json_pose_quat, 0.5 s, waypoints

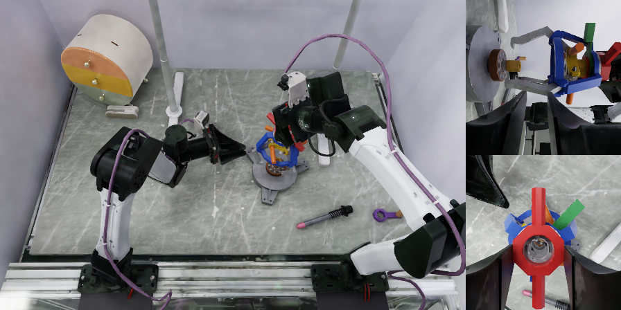R 322 -125 241, 57 43 -70, 59 -80 -2, 56. L 338 -13 119, 32 -95 -2, 2 -1 100, 26. Camera -175 42 954, 51 -4 -86, -1 -100 4
{"right": {"position": [0.322, -0.125, 0.241], "rotation": [0.128, -0.876, -0.285, -0.367], "gripper": 0.056}, "left": {"position": [0.338, -0.013, 0.119], "rotation": [0.693, 0.703, 0.119, 0.108], "gripper": 0.026}}

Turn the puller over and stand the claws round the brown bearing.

{"right": {"position": [0.323, -0.126, 0.239], "rotation": [0.122, -0.878, -0.285, -0.365], "gripper": 0.016}, "left": {"position": [0.345, -0.036, 0.107], "rotation": [0.698, 0.701, 0.111, 0.098]}}
